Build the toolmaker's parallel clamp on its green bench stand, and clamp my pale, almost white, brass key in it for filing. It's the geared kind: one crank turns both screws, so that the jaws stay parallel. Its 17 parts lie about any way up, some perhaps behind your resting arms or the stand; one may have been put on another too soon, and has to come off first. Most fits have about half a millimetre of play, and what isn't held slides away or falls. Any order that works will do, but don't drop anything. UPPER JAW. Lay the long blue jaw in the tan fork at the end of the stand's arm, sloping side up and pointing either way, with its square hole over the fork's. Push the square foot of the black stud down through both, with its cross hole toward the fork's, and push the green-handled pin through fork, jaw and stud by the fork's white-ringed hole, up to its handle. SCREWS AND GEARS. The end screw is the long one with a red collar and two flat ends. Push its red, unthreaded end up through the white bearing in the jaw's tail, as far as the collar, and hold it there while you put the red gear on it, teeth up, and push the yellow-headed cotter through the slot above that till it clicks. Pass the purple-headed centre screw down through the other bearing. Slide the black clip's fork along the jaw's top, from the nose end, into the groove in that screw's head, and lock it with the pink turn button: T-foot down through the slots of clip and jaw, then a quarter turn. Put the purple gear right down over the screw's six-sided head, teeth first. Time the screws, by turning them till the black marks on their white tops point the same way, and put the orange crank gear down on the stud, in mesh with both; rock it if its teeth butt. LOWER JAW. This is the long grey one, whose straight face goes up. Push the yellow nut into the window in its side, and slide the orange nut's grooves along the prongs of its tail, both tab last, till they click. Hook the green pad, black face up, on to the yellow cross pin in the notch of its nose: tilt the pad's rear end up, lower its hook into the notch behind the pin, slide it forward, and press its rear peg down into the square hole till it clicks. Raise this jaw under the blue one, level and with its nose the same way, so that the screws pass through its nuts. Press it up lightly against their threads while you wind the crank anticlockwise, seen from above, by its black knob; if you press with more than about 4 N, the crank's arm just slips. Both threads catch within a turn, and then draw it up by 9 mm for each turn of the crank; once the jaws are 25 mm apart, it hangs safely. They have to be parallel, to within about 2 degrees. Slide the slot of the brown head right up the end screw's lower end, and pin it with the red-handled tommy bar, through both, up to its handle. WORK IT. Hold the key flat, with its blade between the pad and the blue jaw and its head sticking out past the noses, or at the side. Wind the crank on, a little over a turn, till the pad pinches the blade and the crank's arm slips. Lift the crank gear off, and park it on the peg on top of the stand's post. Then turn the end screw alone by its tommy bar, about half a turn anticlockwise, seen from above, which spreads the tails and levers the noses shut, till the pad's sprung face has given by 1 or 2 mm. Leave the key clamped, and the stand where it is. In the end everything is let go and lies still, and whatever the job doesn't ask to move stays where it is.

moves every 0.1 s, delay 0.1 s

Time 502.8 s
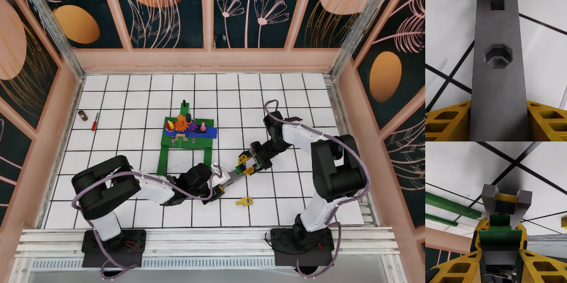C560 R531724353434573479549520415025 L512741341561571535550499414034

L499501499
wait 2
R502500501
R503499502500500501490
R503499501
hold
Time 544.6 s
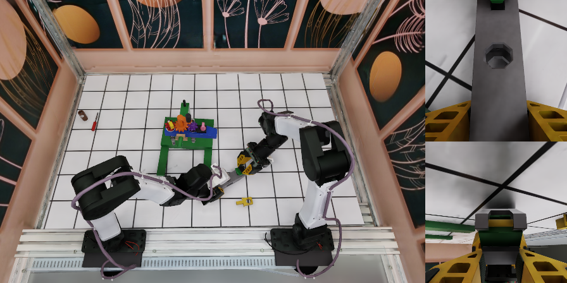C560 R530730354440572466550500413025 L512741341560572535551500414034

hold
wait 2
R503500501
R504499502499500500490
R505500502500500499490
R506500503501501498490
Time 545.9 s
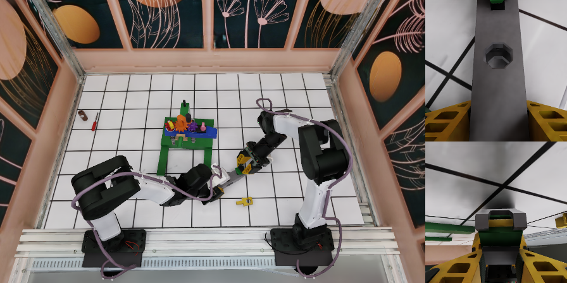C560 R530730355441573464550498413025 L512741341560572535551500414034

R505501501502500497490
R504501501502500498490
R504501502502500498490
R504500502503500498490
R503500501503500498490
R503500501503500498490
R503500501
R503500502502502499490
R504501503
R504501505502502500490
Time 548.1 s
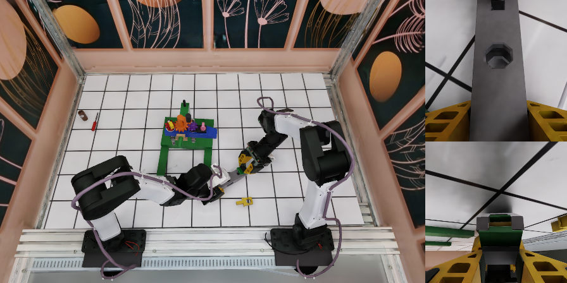C560 R532729355444576466550498414025 L512741341560572535550499414034

R504503504
R506505506504502495490
R507508507506503490490
R506508507507503488490
R505509507509502487490 L498502499
R505511506509502487490 L498503499
R505511506509502487490 L497503499
R505511506509502487490 L497503499
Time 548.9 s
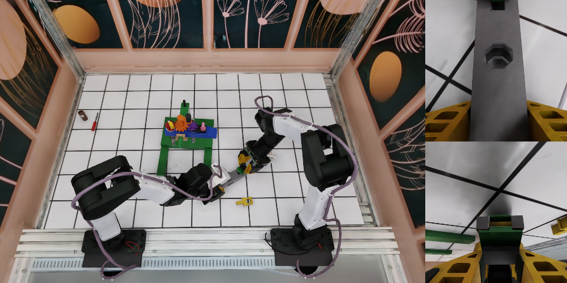C560 R532729355452582470549498413025 L513740341561571535550499414034

R505510507509502487490 L497503499
R505510507509502488490 L497503499
R505510507509502488490 L498503499
R503509505509501489490 L498503499
R502508505509501490490 L498503499
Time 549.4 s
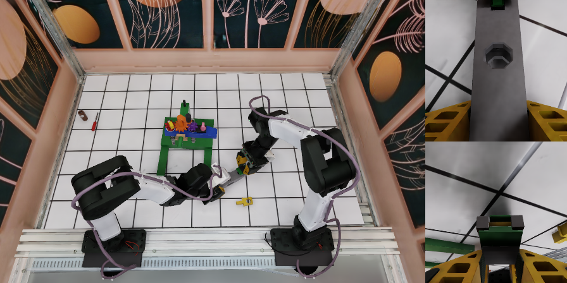C560 R531729355462589475550497413025 L513740341561571535550499414034

R502508505507501493490 L498503499
R503507505505501495490 L498503499
R503507505504501497490 L498503499
R503507505504501498490 L498503499
R503506505504501498490 L498502499
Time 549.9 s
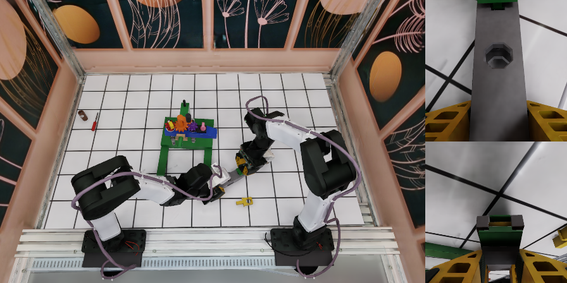C560 R531729355467592478550497413025 L513740341561571535550499414034

R503507505504501497490 L498502499
R503507505504501498490 L498502499
R503506505504501498490 L498502499
R507506506506502493490 L498502499
R510506506508502488490 L498502499
R510506506508502488490 L498502499
R511507507508502488490 L498502499
R510508507508503488490 L498503499
R511509508508503487490 L498503499
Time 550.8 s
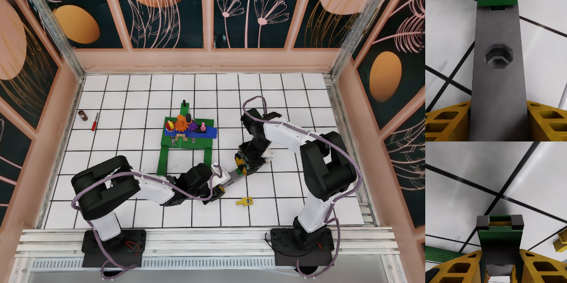C560 R531729354473594481550497413025 L513740341561571535550499414034

R512510508509503486490 L498503499
R513511508509503486490 L498503499
R514512508509502485490 L498503499
R514514507508502486490 L498503499
R515514505506501487490 L498502498
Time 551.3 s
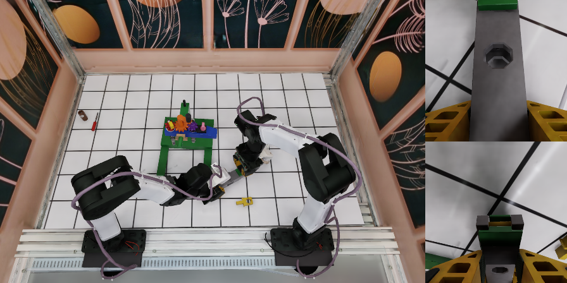C560 R530730354481597486550498414025 L512740341561571535550499414034

R515513505505502489490 L498502498
R516513505505502490490 L499502498
R516513505504502490490 L499502498
R516513505504502490490 L499502498
R516512505504502490490 L499502499
R516512505504502490490 L499502499
R516512505504502490490 L499502498
R516513505504502490490 L499502498
R508506503502501494514 L499502499
R499499500500500498512 L499502499
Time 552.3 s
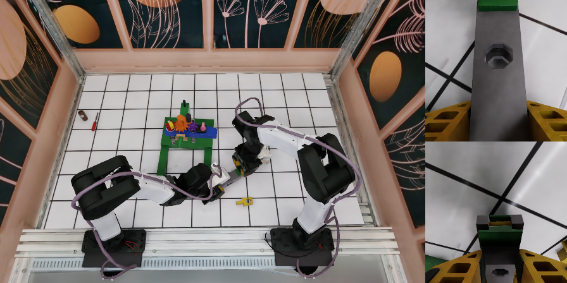C560 R530730354483598488550498414025 L512740341561571535551499414034

R499499500500500498510 L499501498
R493497496497500503500 L499501498
R491497495497500504500 L499502499
R490497495496500505500 L499501499
R489497494496500505500 L499501499
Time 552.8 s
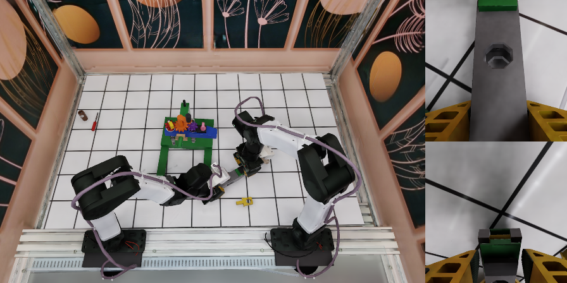C560 R532730356489599491550498413036 L512740341561571535551499414034

R489496494496500505500 L499502499
R489496495496500505500 L499501498
R491497495497500505500 L499501499
R493499495497500504500 L499501499
R495501495497500503500 L499501499
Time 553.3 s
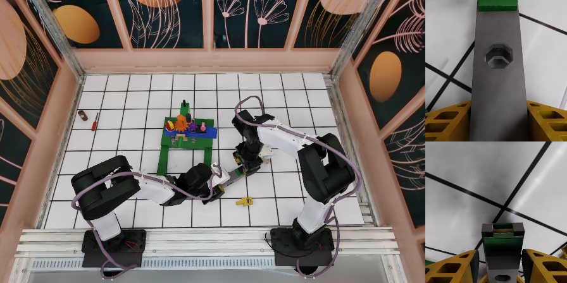C560 R531729356487599491550498413036 L512740341561571535551499414034

R497501497 L499501499
R498501498
R500502498
R500502499
hold
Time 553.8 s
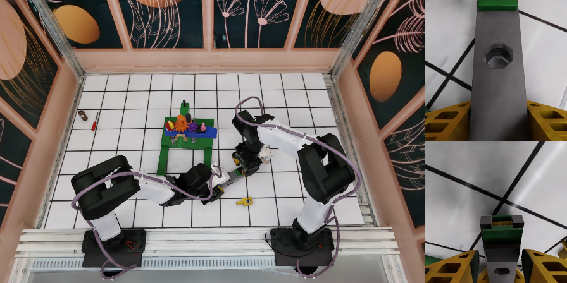C560 R530729355485598489549498413036 L512741341560572535551499414034

hold
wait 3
R504486502502498500500 L500496500
R509472504503496500500 L500492500
R510465506504495501500 L500489500
R511466506510489502500 L501485500
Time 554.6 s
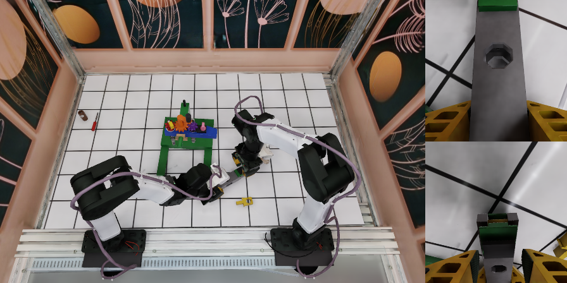C560 R530727355485598487551496414036 L511741340560572535551499414034

R514471502513484503500 L501482501
R515477500515479503500 L501481501
R517484499516477502500 L502479502
R518489498516476501500 L503478502
R517490501518476501500 L505477503
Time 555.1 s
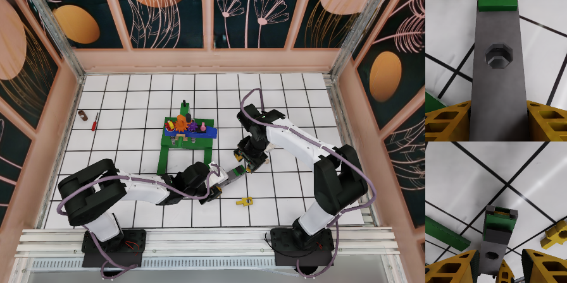C560 R532718354481598495566509426036 L510736339559573534551499414034

R514489505519476502500 L503477503502501498490
R512488508521476503500 L500478503502502498490
R510488511522475504500 L497480501502503498490
R509488512522475504500 L493484500502503498490
R507487513523475504500 L491488498501503498490
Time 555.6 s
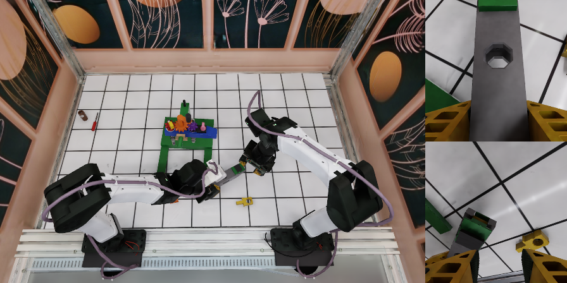C560 R535714349478597502584520449036 L508730339560572535549501413034

R506487512523475505500 L488492495500504499490
R504486512523475505500 L487495494499504500490
R503485512522475505500 L488494493499504500490
R501485512522474506500 L488493494500505500490
R500485511522474506500 L488492494500506500490
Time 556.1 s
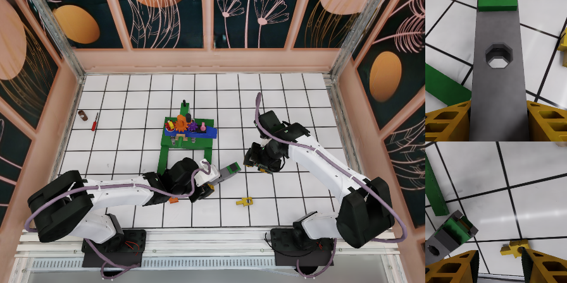C560 R537710348472595512593530479036 L503726338562571535547503412034

R498485510522474507500 L488492495500506500490
R497483509523474508500 L488493495500506500490
R496482510523474508500 L488494494500507500490
R495482510523474508500 L488494494500507500490
R493481510523473508500 L488494493500507500490
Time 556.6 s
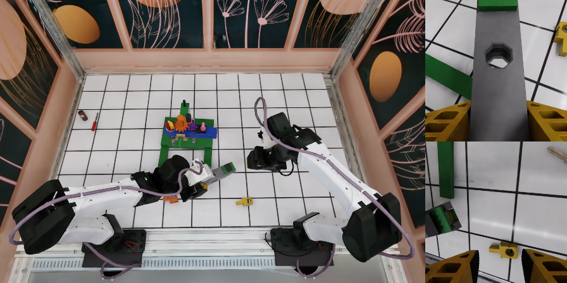C560 R538706347463591517593535511036 L498723338563570534543505410034

R493481509523473508500 L489493493500507500490
R493480509524473508500 L492486496502508499490
R493479508524474509500 L494480499504510498490
R492479508525474509500 L496474502505511497490
R492478508525474509500 L499468504506511496490
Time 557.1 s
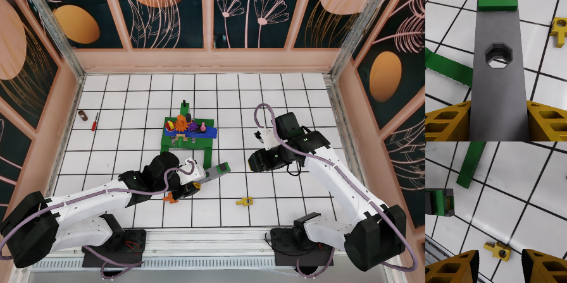C560 R538702345452586519583536542036 L493719337566568533537509407034

R491478507525474509500 L505464504507511494490
R491477507526474509500 L510460504509511492490
R491476506526474510500 L512459504510510491490
R491474506527475510500 L512460504510510490490
R491473506527475510500 L512454503512510488490
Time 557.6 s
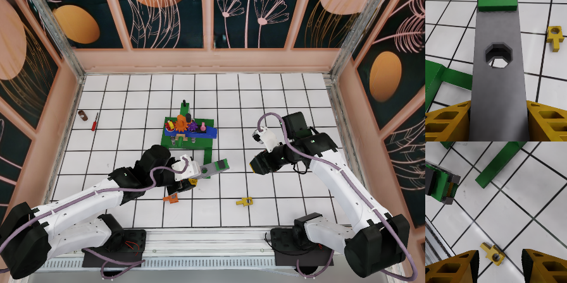C560 R537697344441579519565532569036 L491711339571563532529516405034

R490472505527475510500 L513448502515512485490
R490471504527475510500 L513454502513510487490
R490469504528475510500 L513462503510508489490
R490466504528475511500 L512470504507505491490
R490464503528475511500 L511472505506504492490
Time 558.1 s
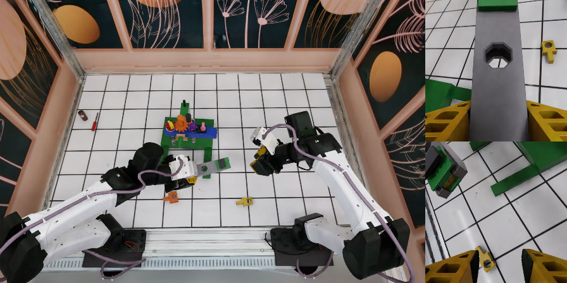C560 R535693342431571515541521589036 L492704338577555531522522405034

R490464502528476512500 L511472506506503492490
R490466500526476511500 L511472506506503492490
R490468499525476511500 L510475506505502492490
R490469500525476511500 L507483504503501495490
R492475501520482510500 L503493501
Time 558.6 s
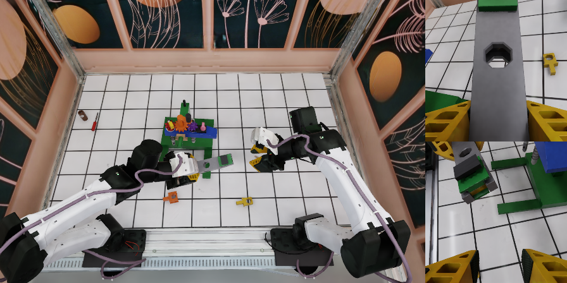C560 R533685341421561511514501599036 L495698339581549531521526406034

R492478499518483509500
R492479499516484508500 L500502500
R491479499516483508500 L500503500
R493481500514487508500 L500503500
R493483498513486508500 L500503500
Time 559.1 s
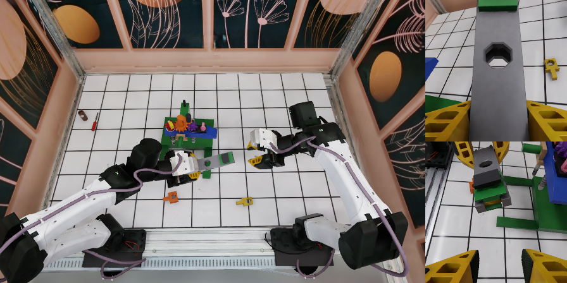C560 R531682341417556503496488599036 L495696339582547532521526406034

R492484498513485508500 L500503500
R490484498513484508500 L500502500
R491485498512487507500 L500502500
R493486497510491506500 L499502500
R495486498508494506500
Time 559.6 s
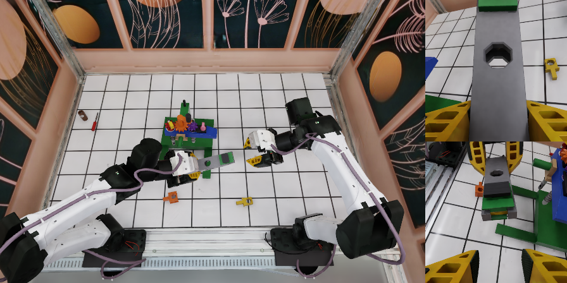C560 R530681341416553495482480596036 L495696339582547531521526406034

R496487499507496506500
R496487499506496506500
R497487500506497505500
R497489500505497504500
R498492500503498503500
